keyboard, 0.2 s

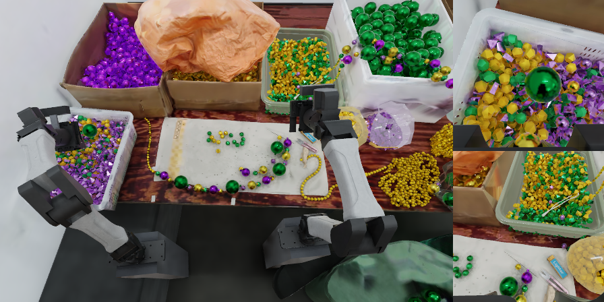R 246 725 481, -5 66 75, 100 -1 7, 73. L -570 828 451, -6 84 54, 99 -2 14, 31. Camera 958, -2 89 46, 100 2 0

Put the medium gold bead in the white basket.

L> f4 x31
